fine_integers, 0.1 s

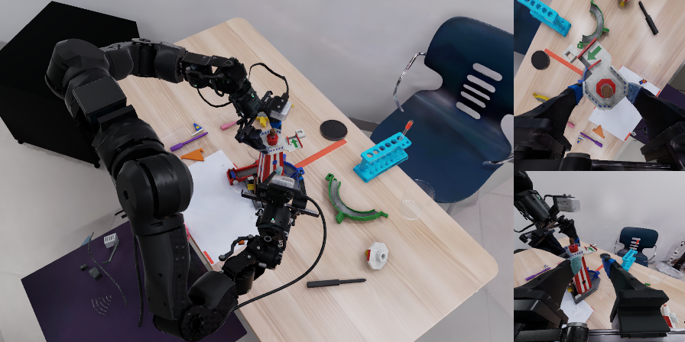R 294 -139 259, 78 63 0, 63 -78 -3, 34. L 335 -18 212, 27 -46 -84, -86 -51 0, 65. Camera -98 -572 1094, 33 47 -82, 83 -56 1
29408,-13911,25926,-18254,-6207,-18129,3436,33493,-1813,21222,24100,-13729,7052,6508

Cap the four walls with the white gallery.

29403,-13902,25909,-18263,-6221,-18121,3491,33437,-1915,20830,24047,-13837,6994,2410
